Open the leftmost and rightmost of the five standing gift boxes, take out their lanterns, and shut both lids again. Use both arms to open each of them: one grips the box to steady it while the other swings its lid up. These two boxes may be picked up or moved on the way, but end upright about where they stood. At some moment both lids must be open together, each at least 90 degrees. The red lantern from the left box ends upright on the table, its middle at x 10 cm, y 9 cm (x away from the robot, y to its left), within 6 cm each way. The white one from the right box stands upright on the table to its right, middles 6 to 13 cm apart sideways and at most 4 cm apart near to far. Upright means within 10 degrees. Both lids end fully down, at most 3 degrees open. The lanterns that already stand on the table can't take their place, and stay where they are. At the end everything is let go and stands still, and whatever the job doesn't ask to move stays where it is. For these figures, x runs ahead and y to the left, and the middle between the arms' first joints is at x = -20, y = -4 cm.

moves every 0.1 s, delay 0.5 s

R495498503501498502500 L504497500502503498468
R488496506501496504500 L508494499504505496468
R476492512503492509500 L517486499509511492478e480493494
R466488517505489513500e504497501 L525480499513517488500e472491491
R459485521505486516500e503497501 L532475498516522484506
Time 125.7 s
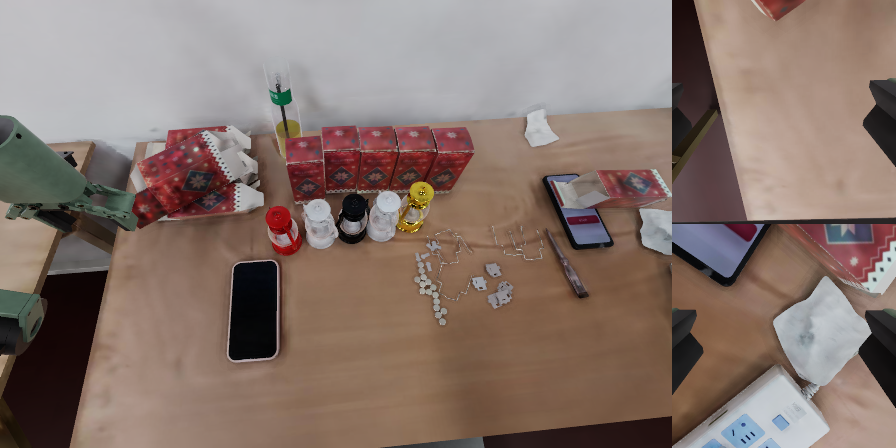C564 R642609308500597525576484563073e673593262 L415609300500600499600501502077e386585266

R455483525506484518500 L535472497518524482500
R452483525506484519500 L537470497518523482500e492510484
R452483524506484519500 L538471497518523482500e476503476
R452487525506484519500 L537471497518524481500
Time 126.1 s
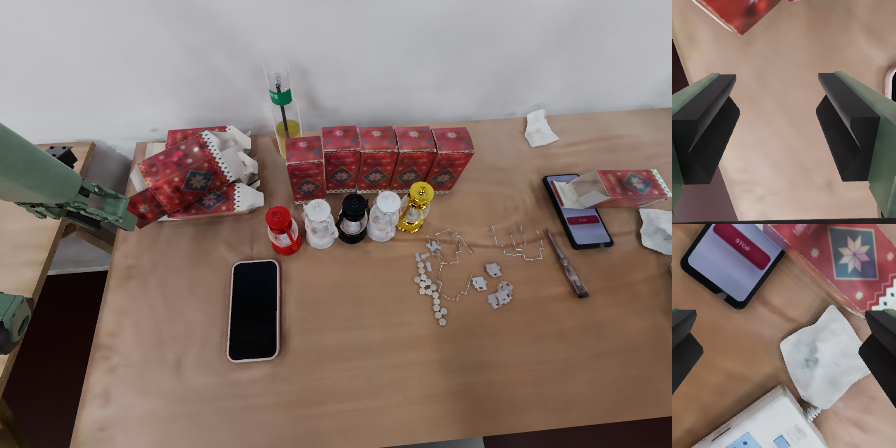C564 R633606312485595528571490570073e672593263 L423602300513599512598489485043e383585264

R452491525506484519500 L536471496518523482500e488513471
R451498524506484519500 L537472495518523482500
R451503524506484520500 L538472495517523481500
R451506524505484520500 L538472495517524481500
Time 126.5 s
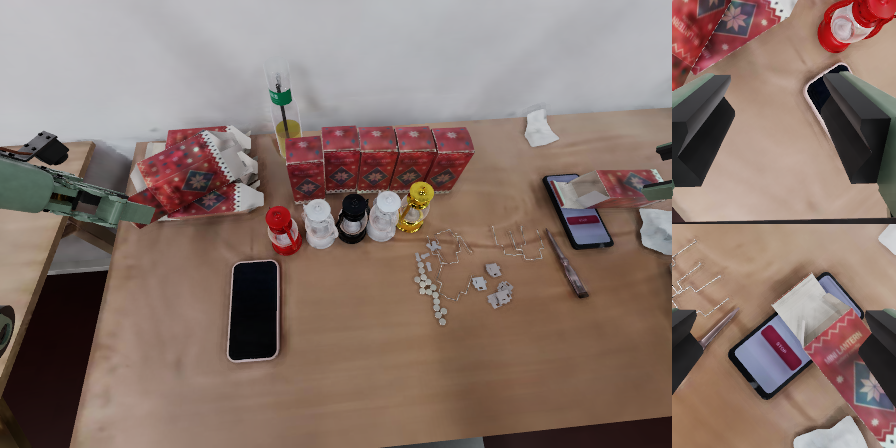C564 R614600322454585528553501585073e669594263 L440589300547584527579474444044e377587256

R451507525505484520500 L538471495517524482500
R456505522504485517500 L533474496515521484500
R461504519503487515500 L529477496513519485500
R472501513503491511500 L520485496509513490500
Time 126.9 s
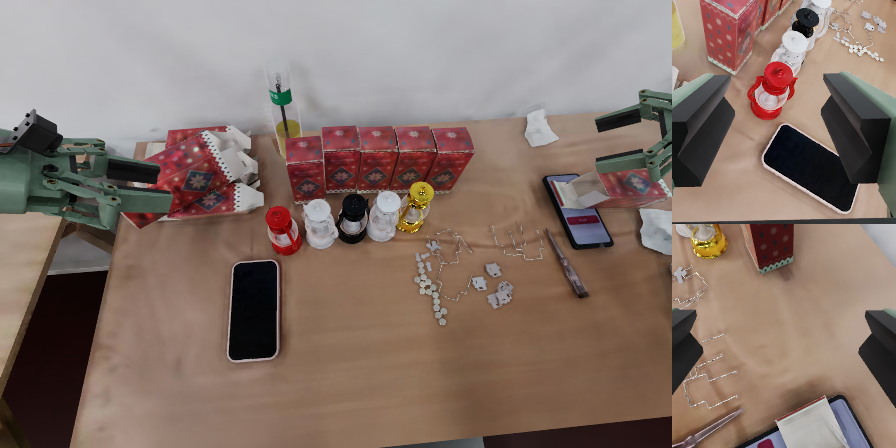C564 R594599333427565519529504596073e659598264 L455576299576560525546479414044e376593248

R482500507501495507500 L513491497505507495500
R491498503500498504500 L506496498502503498500
R496497500
R498498499
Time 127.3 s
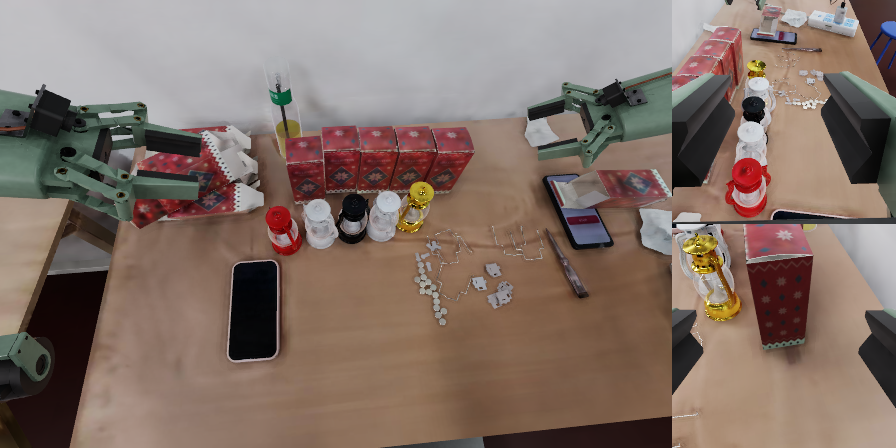C564 R576602342410544504505502600073e649598268 L470565298594534508510496401044e387599249

R498498500
R498498500 L500502499
R498498500
R498498500
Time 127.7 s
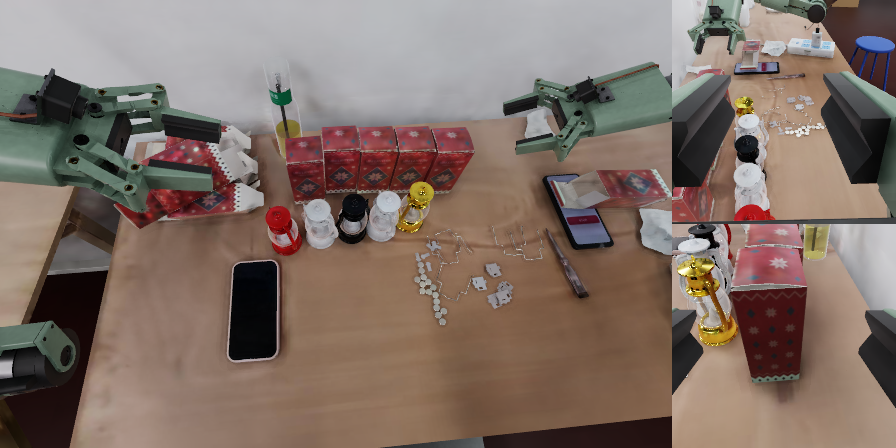C564 R571603344408539500501501600073e645596271 L473562298596529504504500400044e392600251

R497498499
R497498499
R498498500
R498498500
R498498500
R498498500
R493501499501499500500
R488504498501498501500
R478509497500496501500
R470514496500495501500
R470513496501496501500
R472512497500497501500
R475509498
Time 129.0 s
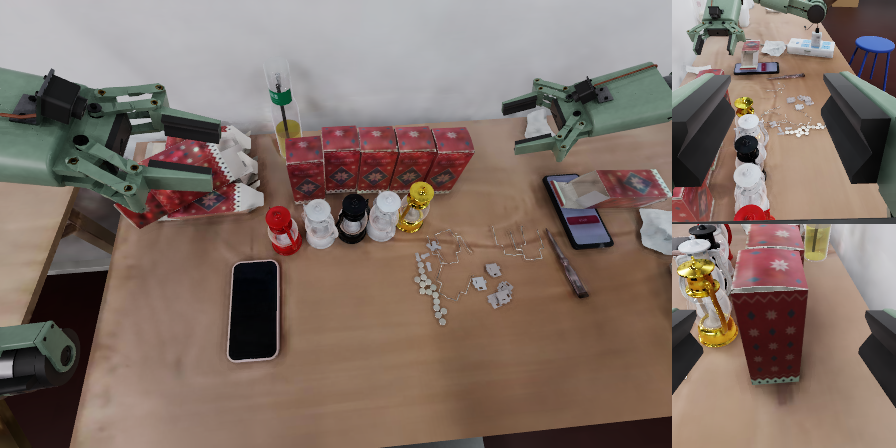C564 R570603343408538500500501600073e644596271 L473562298596529504504500400044e392600251

R478506498
R484504498
R489502499
R494499500
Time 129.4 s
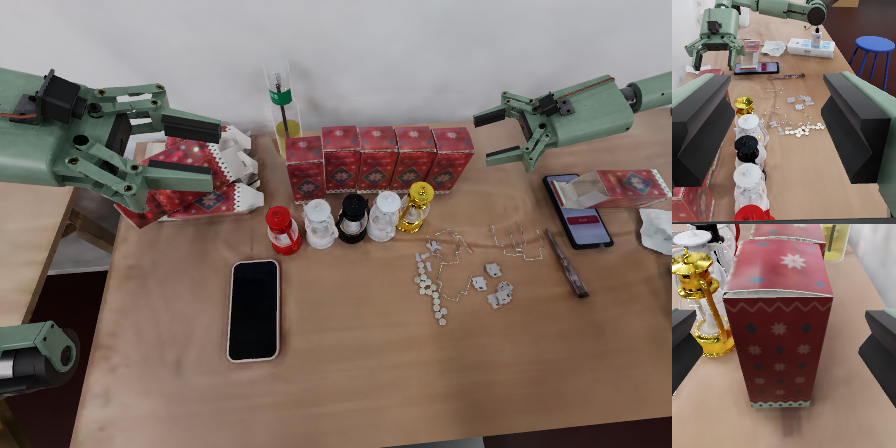C564 R558610342408538494494501600073e638597272 L473562298596529504504500400044e392600251

R497498499
R498498499
R498498500
R497498500
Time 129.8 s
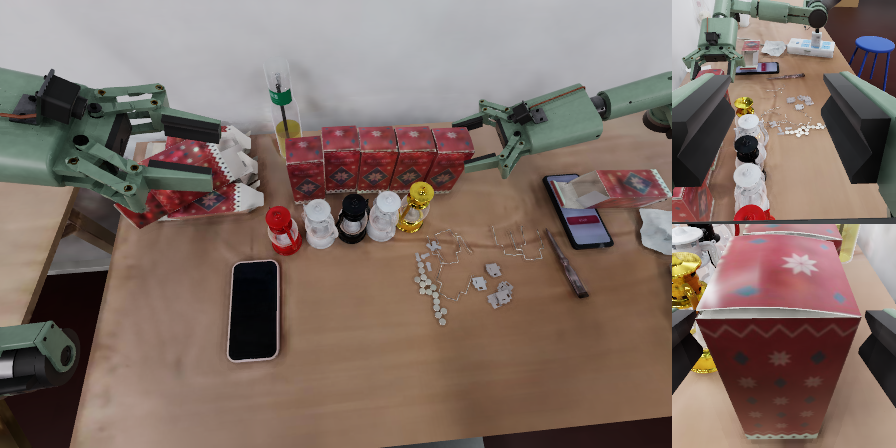C564 R552613341408538494493501600073e635597271 L473562298596529504504500400044e392600251

R497498500
R498498500
R498498499
R498498499
R497498500
R497497500
R498498499
R498498499
R497498500501500500491
R497498500501500500491
R498498500500499501482
R498498499500499501482
R498498499500500501482
R497497500500500501482
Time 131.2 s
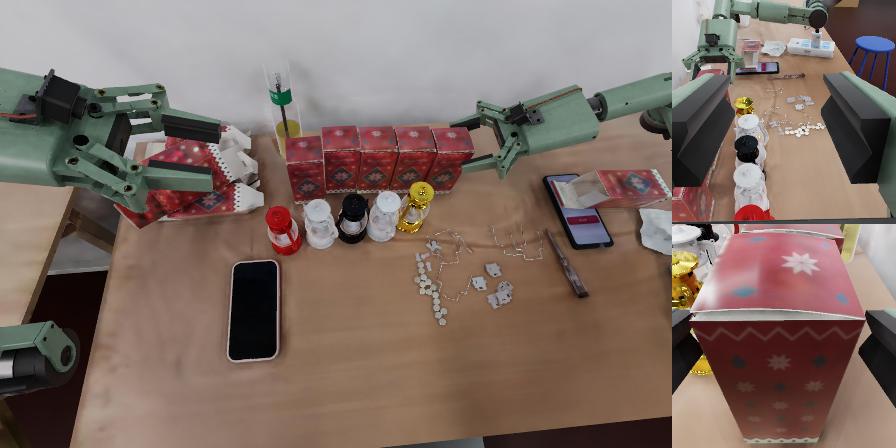C564 R552613341408538494493500600072e634597271 L473562298596529504504500400044e392600251

R497497500500500501491
R498498499500500501491
R498498499500500501491
R498498500
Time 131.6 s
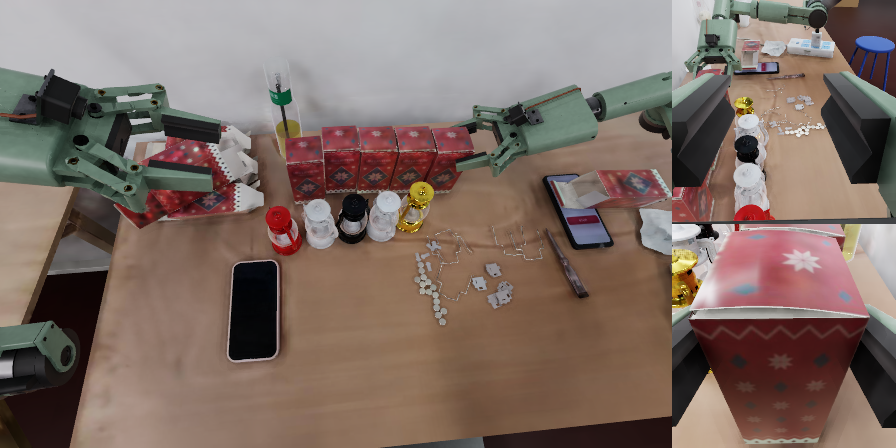C564 R552614341408538493493500600058e634597272 L473562298596529504504500400044e392600251

R497498500
R497498500
R499493500
R499488499
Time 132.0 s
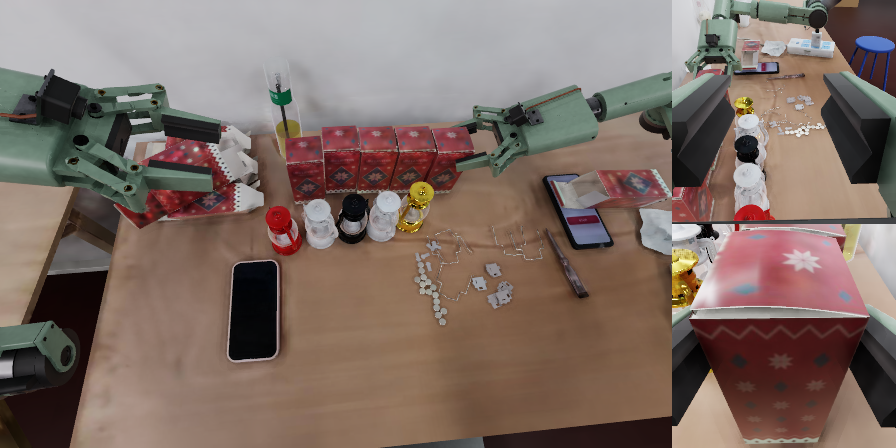C564 R552614341408538493493500600057e634597272 L473562298596529504504500400044e392600251

R500472499
R502457500
R502444500 L506500500
R502436500 L510500500
R501433499 L521500500
R501434498 L532500500
R488451486 L540499500
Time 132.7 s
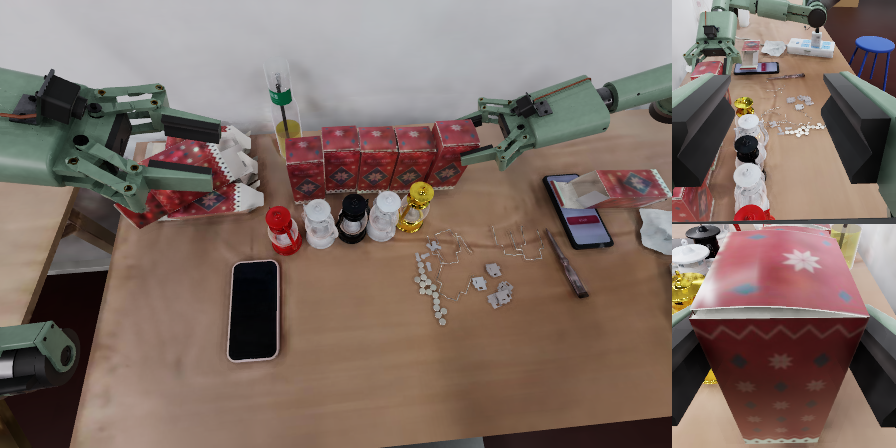C564 R552606341408538493493501600057e634596273 L473562298596529504504500400044e393600252

R476467475501500500490 L545499500
R463484462501501500490 L546499500
R454496455 L546499500
R453500453501501501490 L541499499
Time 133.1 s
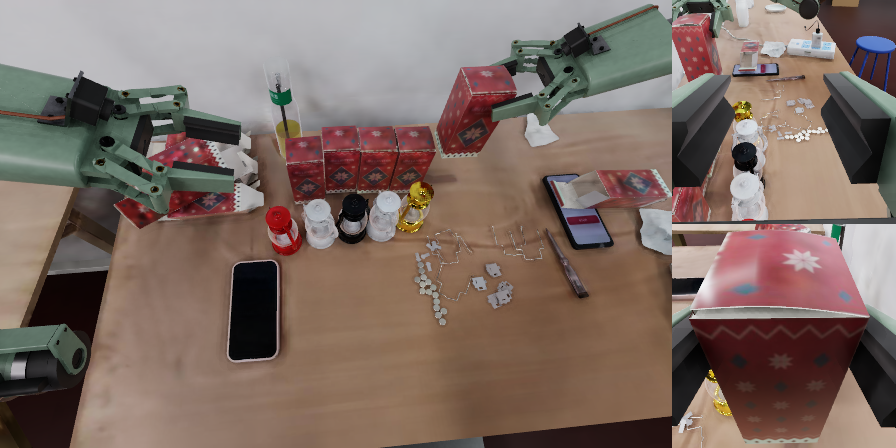C564 R554576341408538493493501600057e632589280 L482563298596529504504499400044e398601253

R455499455 L536499499
R468498467500501501490 L525499500
R480499479 L515499500
R490498490 L507500500
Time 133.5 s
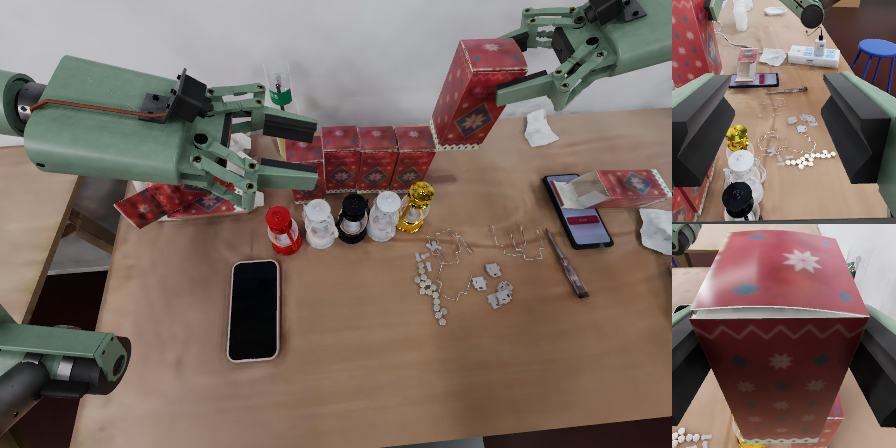C564 R543568329408538496495500600057e626590279 L499563299595530504504499400044e408603256

R496498497
R498498499
R499498499
R499498499
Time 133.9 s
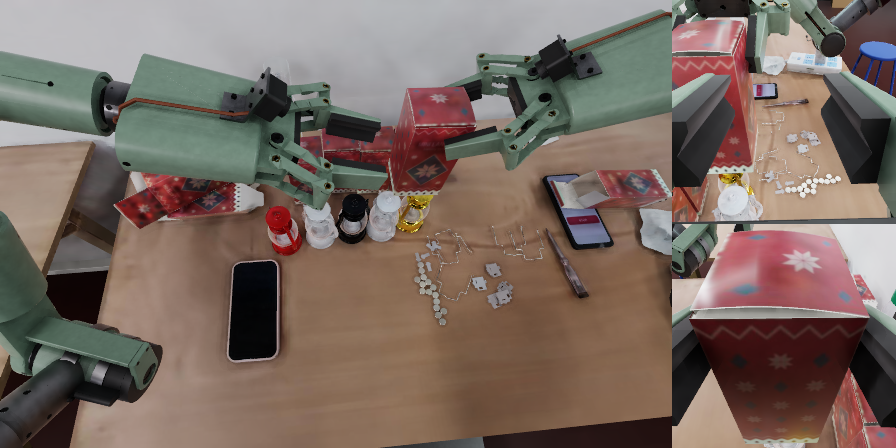C564 R528568312408538498498500600057e616597270 L513562299596529504504500400044e418603258

R499498499
R499498499
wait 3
L507500500
L514500500501499500500
L514499500
L512500500
L507500500
L503499500e493499501
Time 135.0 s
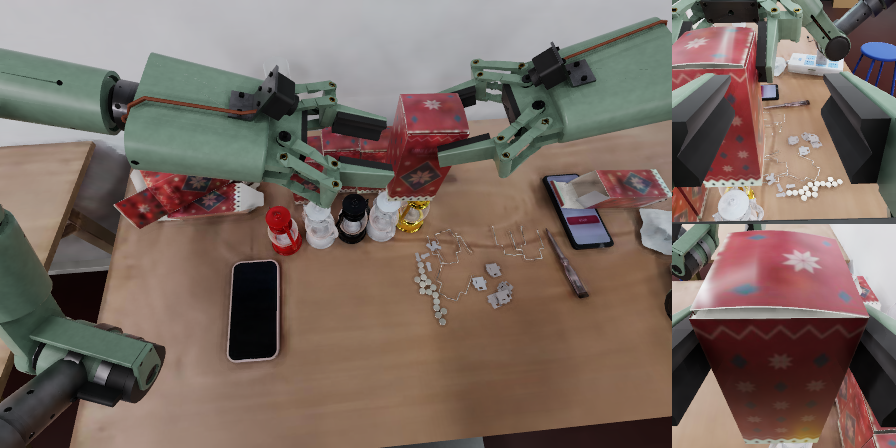C564 R527568311407538497497500600057e615598268 L514562299596529504504500400044e419603258

L501497500e491498503
L500496500
L501494500
L501493500
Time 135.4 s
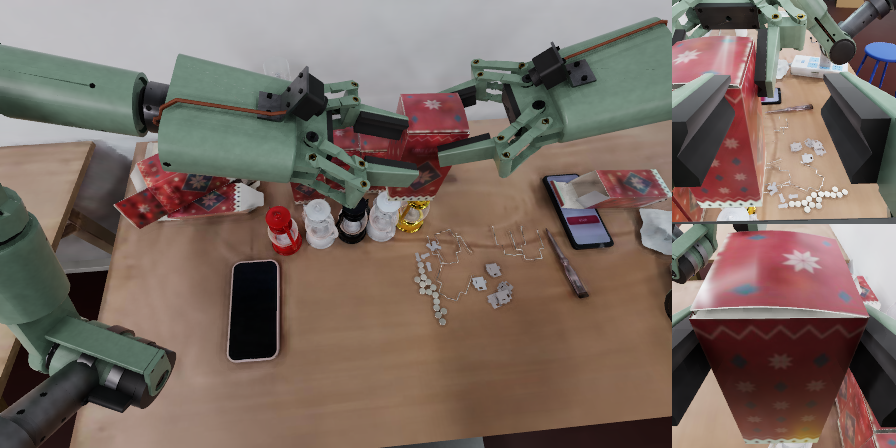C564 R527568311407538498498500600057e615598268 L519562300595530505505500400044e422603258

L501491501
L501490502
L501489503
L501489504e496492509
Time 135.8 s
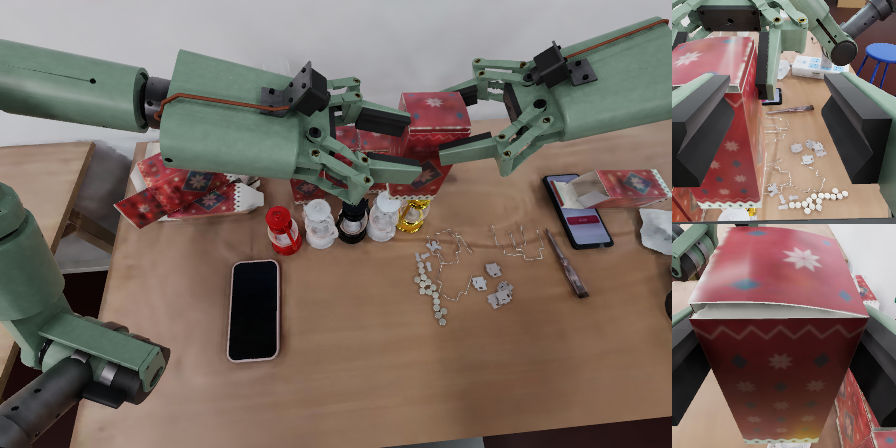C564 R527568311407538498498500600057e615598268 L519561300595530505506500400044e421602259

L500490505e496492509
L500490505
L501491506
L501491507
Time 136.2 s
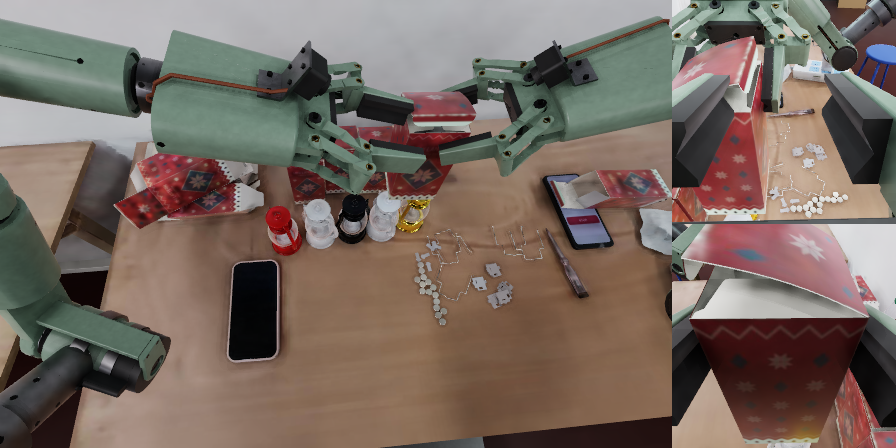C564 R527568311407538498498500600057e615598268 L519558301595530505506500400045e421599262

L493495503
L486498500
L488506497
L492513495
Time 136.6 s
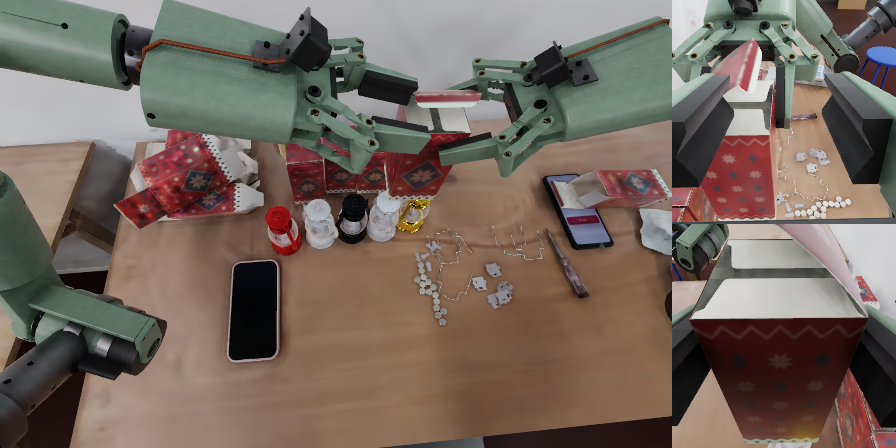C564 R527568311407538497497500600057e615598268 L519554303595530505505500400045e420596266

L497514493
L500513492
L501509495
L503505498
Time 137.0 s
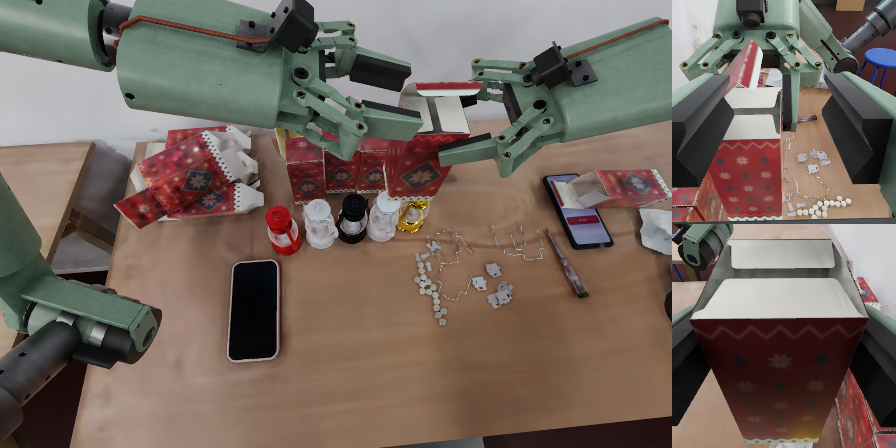C564 R527568311407538497497500600057e615598268 L517552304596529505505500400045e419595268

L502501500
hold
hold
hold
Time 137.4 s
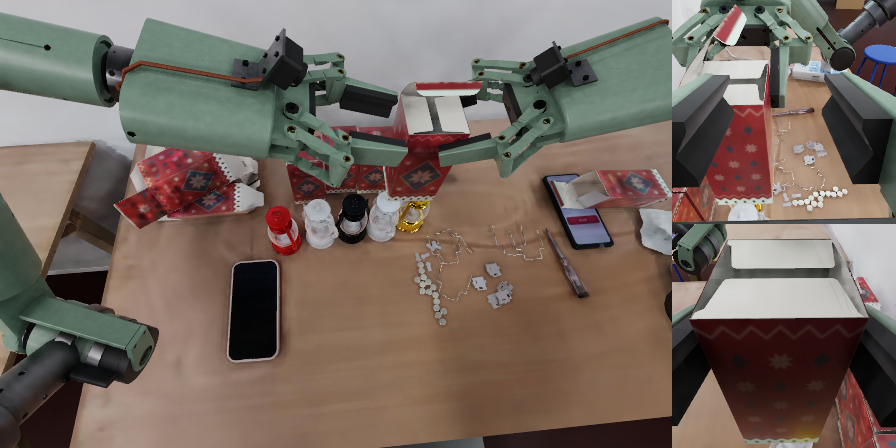C564 R527568311407538497497500600057e615598268 L515557301595529505505500400045e417599263

L503500500
L506500500
L510499500500499500500
L513498501
L509495507500499502500
L505492513500499504500
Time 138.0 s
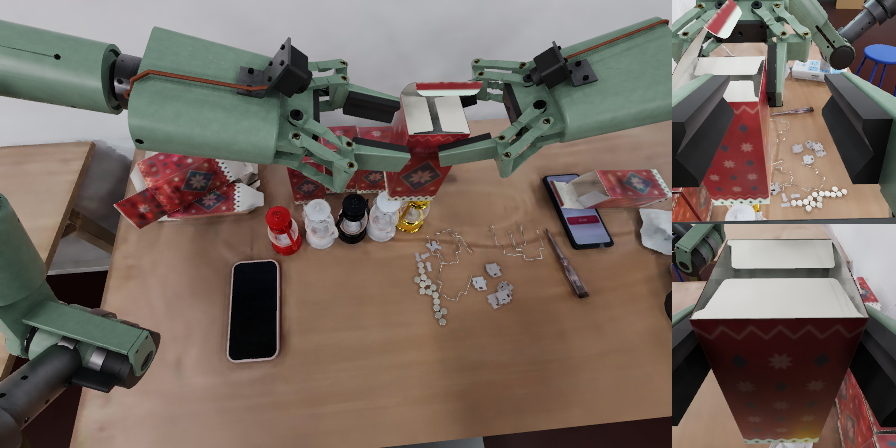C564 R527568311407538497497500600057e615598268 L516558301595529505505500400045e418599262

L505493519501500506500
L505494523500500508500
L510496518500500508500
L516497512501500507500
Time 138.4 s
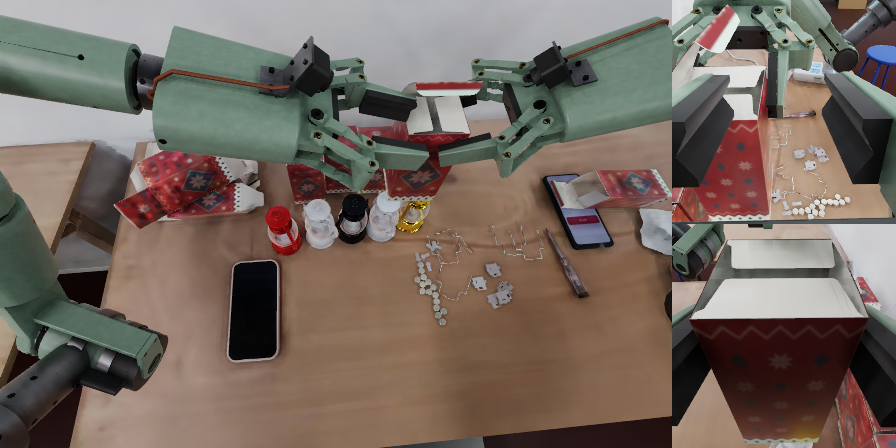C564 R527568311407538497497500600057e615598268 L521557302595530506506500400045e421597265

L515499507500500505500
L512500503
L507500501
hold
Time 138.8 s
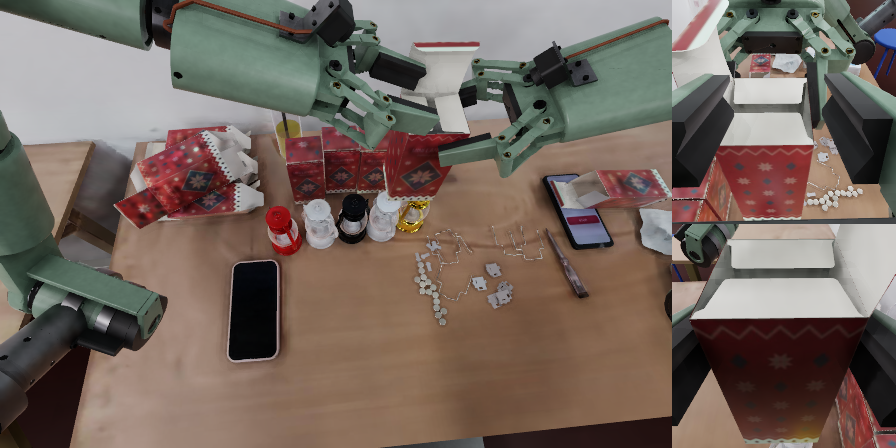C564 R527568311407538497497500600057e615598268 L523555310591540506506501400045e423589274

hold
hold
R500500499497500500490 L500500500496500501500
R500500496493500499490 L499500500493500500500
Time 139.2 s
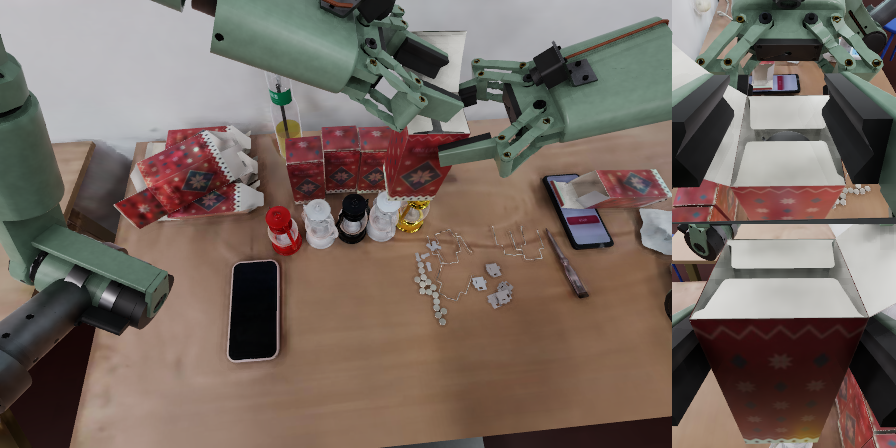C564 R527568311407538497497500600057e615598268 L528555312589545506506501400045e426583279

R500499491484500499490 L500500498485500499500
R501499488478500499490 L500501497477500499500
R501498485473500498490 L500502497472500498500
R500496483469500498490 L500503496468500497500
R500495482468500498490 L500505495468501497500
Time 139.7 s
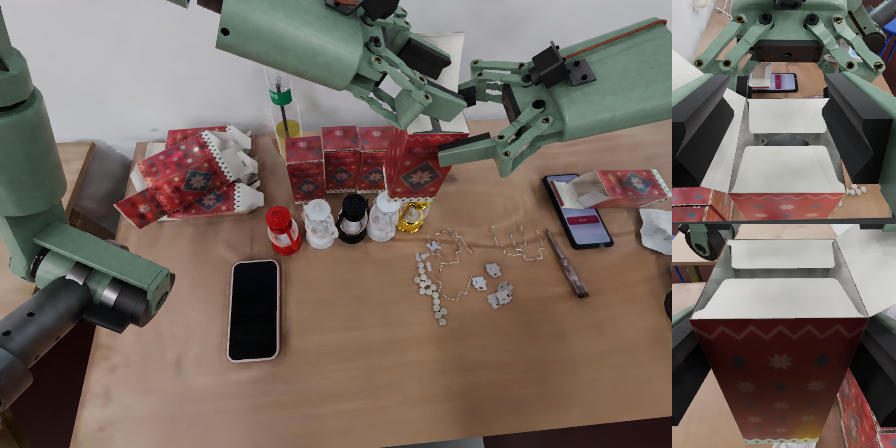C564 R527568311408538496497504600057e614598269 L528555313589545504506497400045e427583279

R500495482468500498490 L500505494468501498500
R500494483468500498490 L500505492467501498500
R500493484468501498490e495501496 L500506492468501497500
R500492484468501498490e497504494 L500507491468501497500
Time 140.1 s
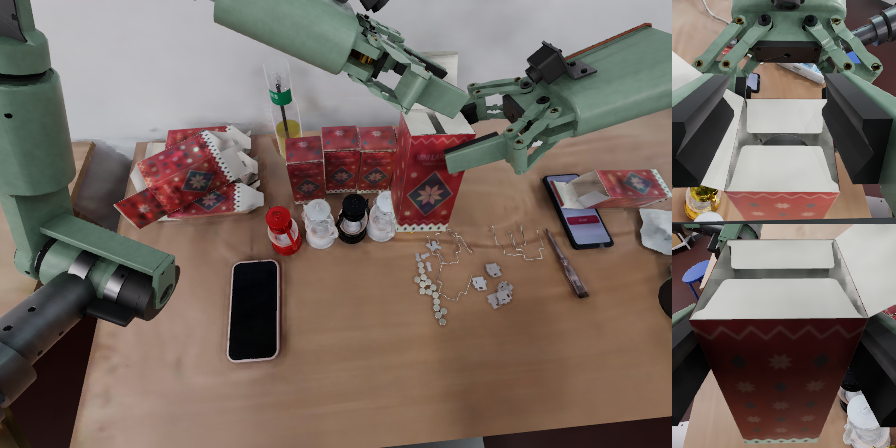C564 R527567304409537481500546589057e610595270 L528556311591539486506455411045e429583279

R501492485468501498490 L501506490467502498500
R500492486468502499490 L501506489467502498500e498516485
R499491486468502499490 L500507489467502498500e496518482
R499492489472502499490 L500507489471502498500
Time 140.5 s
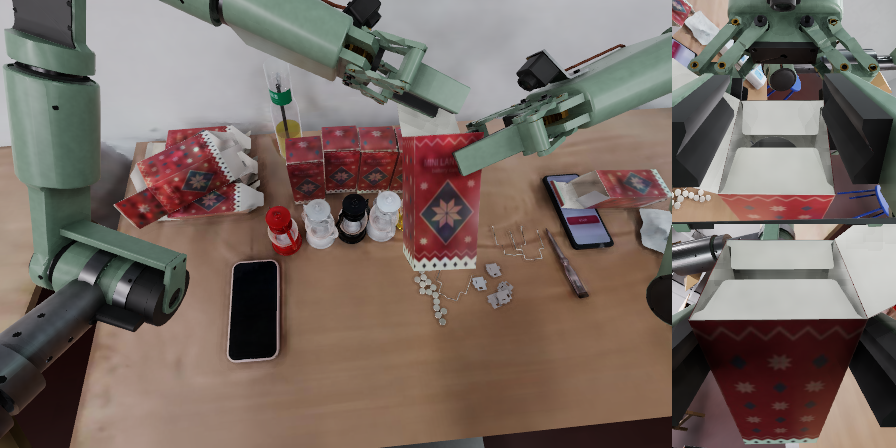C564 R528565298410529467504580560057e605594270 L528557309592525471502421438045e430585277

R499493491476502500490e503511486 L500506490475502498500
R500495494483501500490e510511490 L500503493483501499500
R501498496491500499490 L500502496490501499500
R500499498496500500490 L500501498495500499500e493502498
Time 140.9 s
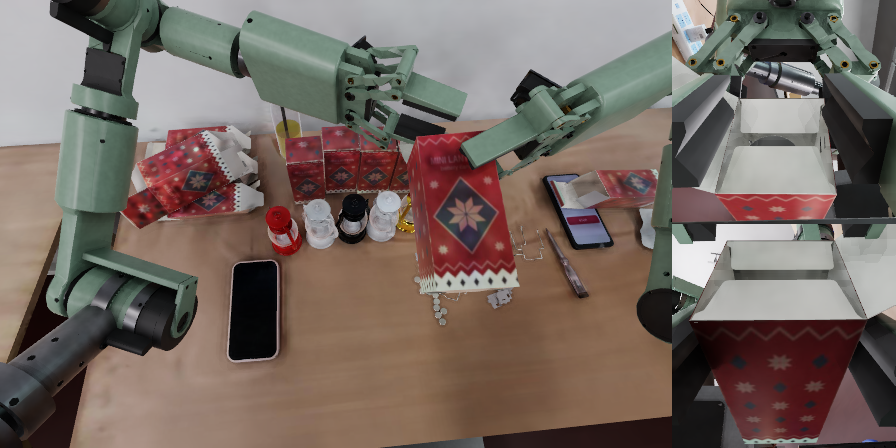C564 R528562292410515459509599514056e602596266 L529560304592503461496401484045e432592271

Le492500501
hold
hold
hold
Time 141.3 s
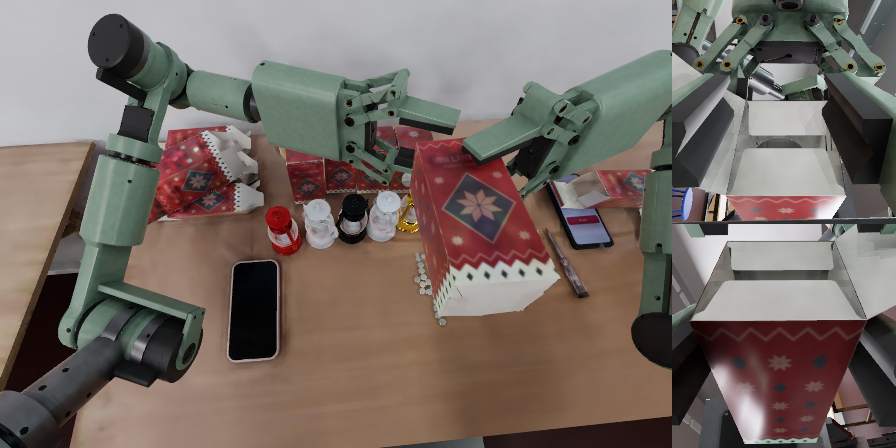C564 R528559288409503458512597481056e602599260 L529562300591486461493402518045e432598264

R500499500498500500490 L500501499498501500500
R500499499496501500490 L499503498496501500500
R500498498492501499490 L499504496493501500500
R499497497489501499490e510507494 L499504495490501500500
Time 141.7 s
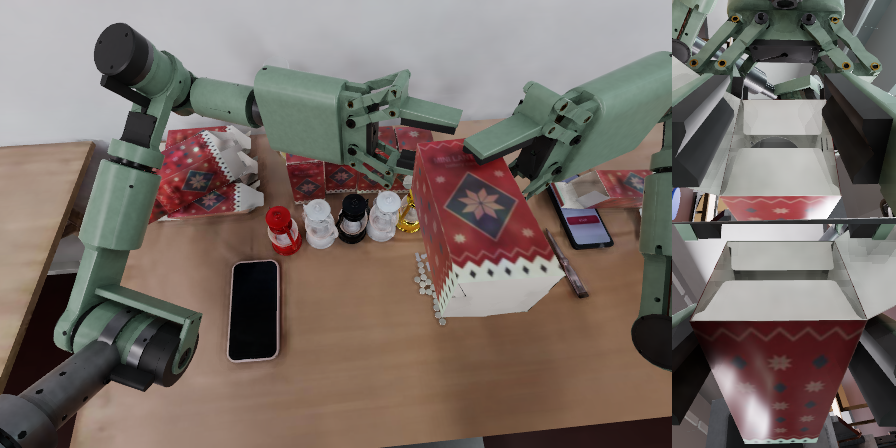C564 R528559288409502458511597480056e602600259 L529562300591485461492402520045e431599263

R499497497489501500490e512509492 L500503494488501499500e492508489
R500498496488501499490 L500503493487501499500e490509488
R500497497487501499490 L500503493487501500500
R500497497487501500490 L500502494487501500500
R500497497487502500490e510510488 L500502493487501500500
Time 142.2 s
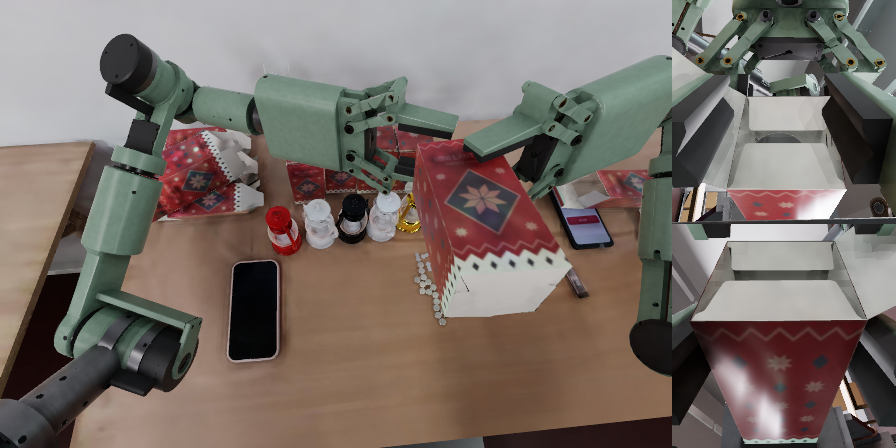C564 R527558287409498459512594469056e602601257 L529563299590481462493405530045e430601261

R499497497487502500490e514511488 L500502492487501500500
R500499497489501500490 L500502493488501500500e492507488
R500498498491501500490 L500501494490501500500e490505491
R500498499494501500490 L500501496493501500500
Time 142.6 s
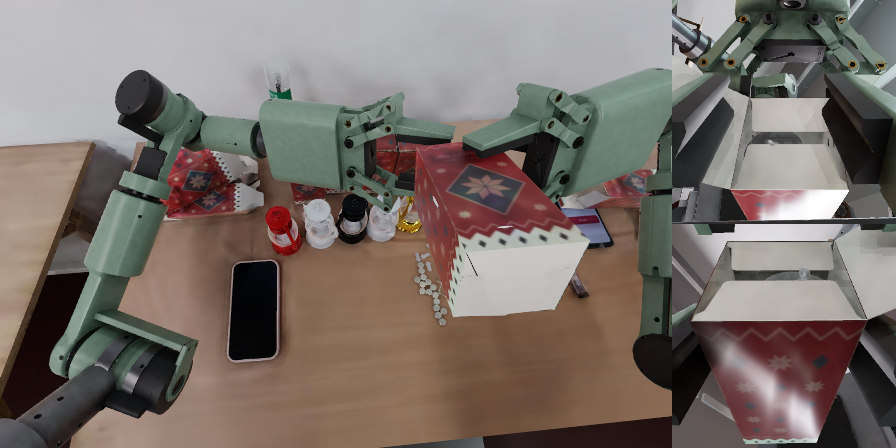C564 R527557286408493462513588453056e604604254 L529564297590473465492411546045e428604256

R500499499496500500490e514505497 L500501498496501500500
Re515504500
hold
hold
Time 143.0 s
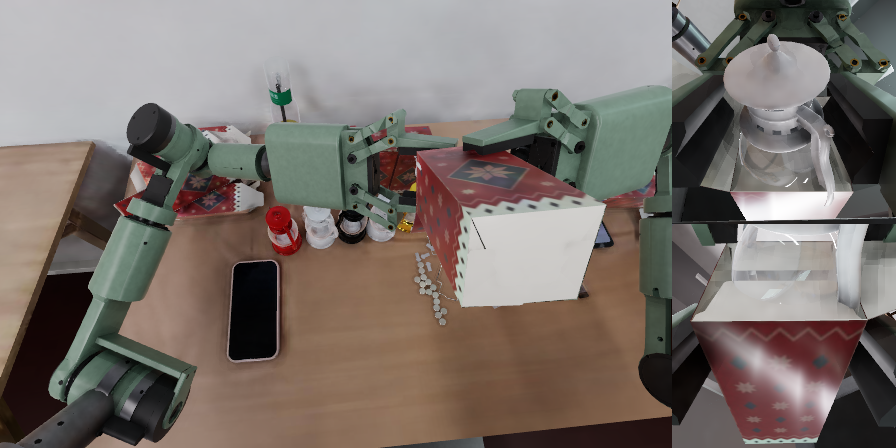C564 R527556285407487466512576437056e607607249 L529565293589466469492423563045e427608250

hold
L500500500500500500495
L500500500500500500495
L500500500500500500495
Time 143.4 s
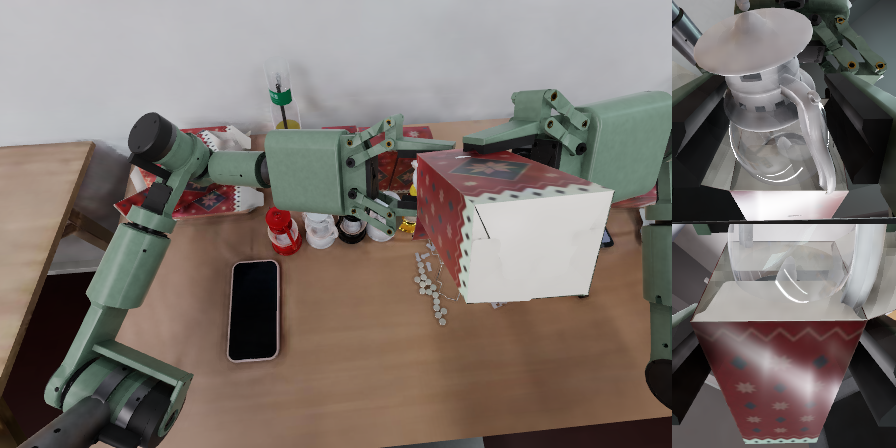C564 R527555284407485467512574434056e609609248 L529565293589465470492425566045e426609248

L500500500500500500492
L500500500500500500495
L500500500500500500495
L500500500500500500506
hold
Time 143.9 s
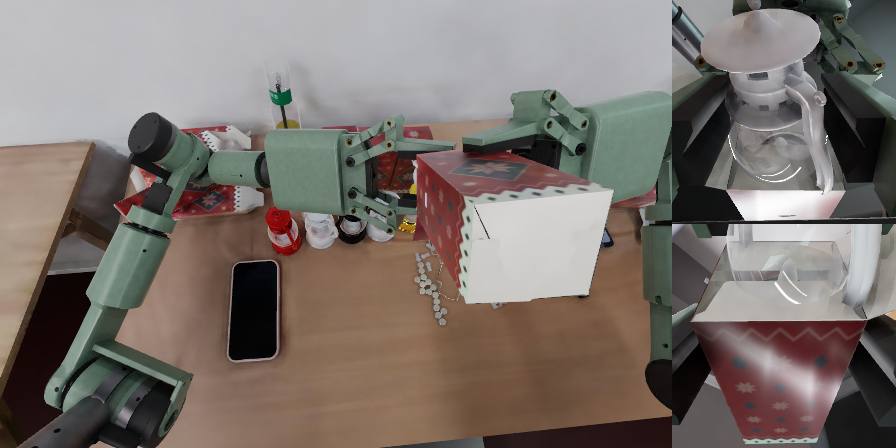C564 R527555284407485466512574434056e609609248 L529564293588464470492425566042e426609248

hold
hold
R500502500506500500490 L501501504506499500500
R500504500511499500490 L500502508511499500500
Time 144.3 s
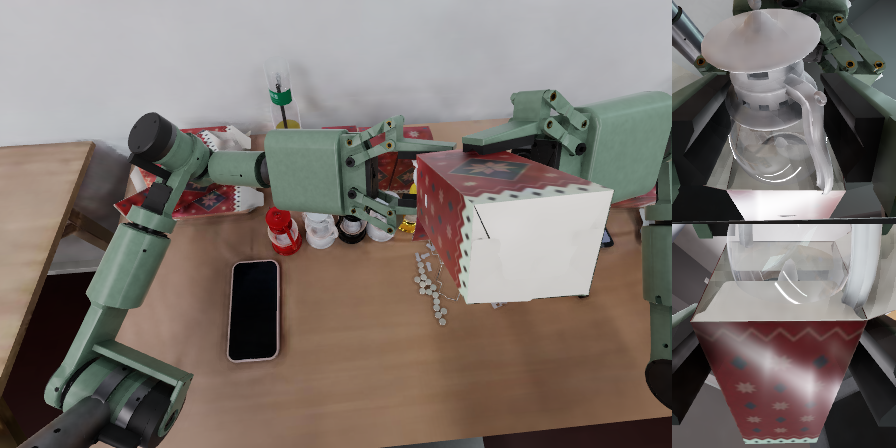C564 R527555284407485466512574434056e610608249 L529564293588464470492425566041e426608250

R501507501522498501490 L500500516523498500500
R501510502533497501490e517490528 L500500523533496501500
R501511503536496500490e518487530 L500496527536496502500
R502512505537496501490 L499490528538497502500
R501512506537497501490 L498485525538497502500
R501513507537498501490 L499481523538497502500
R501513509538498501490 L499477519538497502500
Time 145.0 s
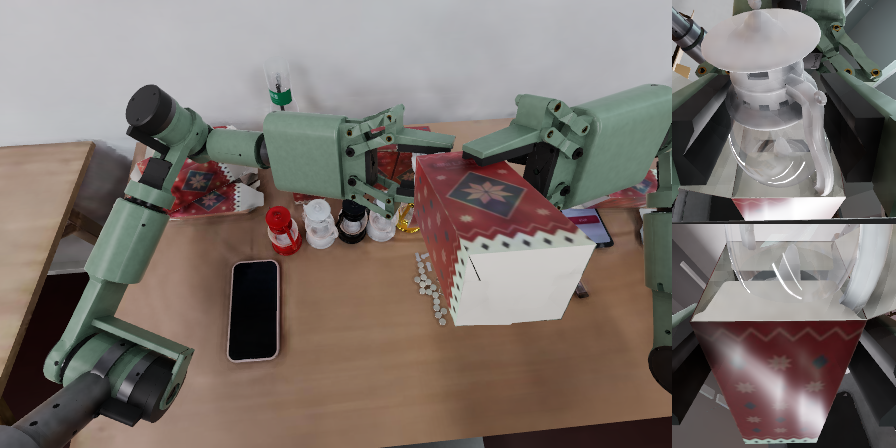C564 R527559284408495461511592463056e612606255 L529566299590477463492408537041e426601259

R501512510537498501490 L498474514538497502500
R512511511535498501490 L496477506535498502500
R522512512532499501490 L493479498532499502500
R536511516528499501490 L490485489527499502500
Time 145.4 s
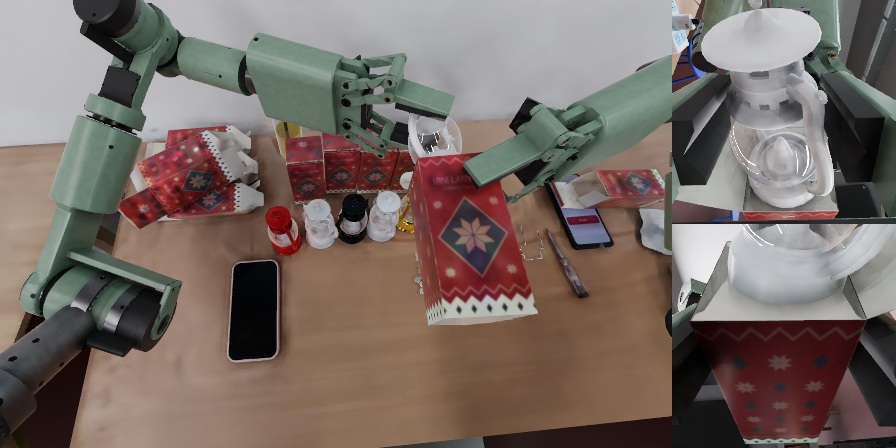C564 R528564287410515459507598520056e618601265 L528561309593503462496402480041e424588275

R546510518526498501490 L488492483523499502500
R540505532525499501490 L491511480522499501500
R531502545523499501490 L494528478521499501500
R523499558522499501490 L497543476520500502500
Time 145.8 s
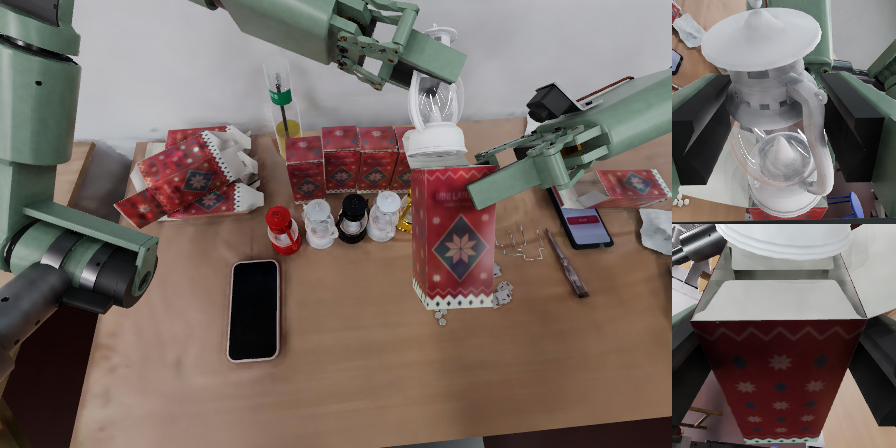C564 R532568291410531469501572569056e626599270 L526551312593526473501426433041e420580281

R516497566521499501490e506476525 L500553476520500501500
R514497567520499501490e502476524 L501555475519499501500
R513500564520499501490 L500557475518499502500
R509516546514500501490 L500556476517499501500e495539441
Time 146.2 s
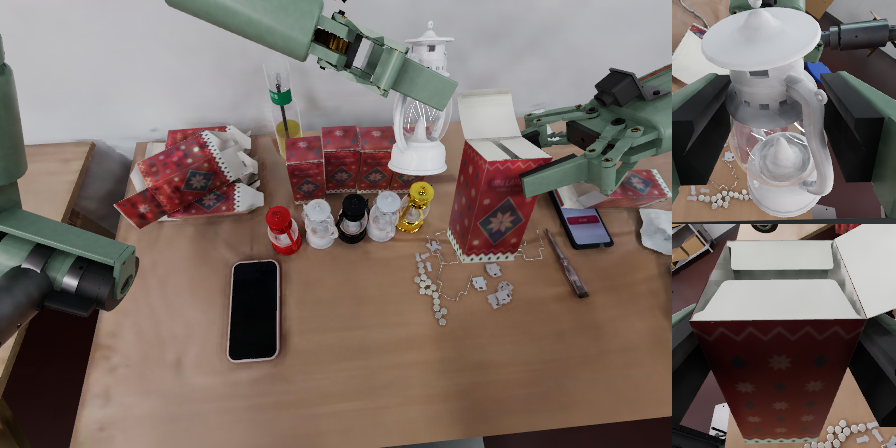C564 R548571305410538480497540592057e637595274 L523554304592536486504453412041e414584277

R504532528508500501490 L500557477516499501500e496538434
R500548513503500500490 L500557480512499501500
R498558502 L499557485508499501500
R497560499 L499556487505500501500
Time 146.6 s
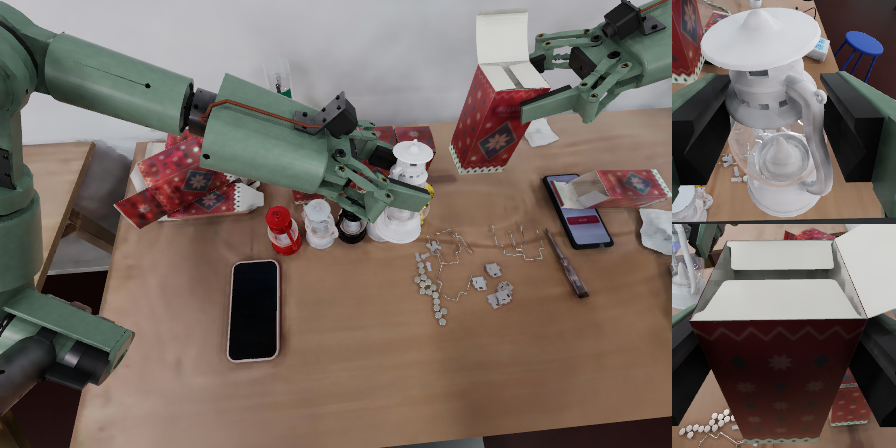C564 R554570334409540491493507600057e641588281 L523578294591542499506483402041e410600258

R497559499 L499554488504500501500
R497547499 L500543491
R497536498 L500533494501499500500
R498524499 L500522497
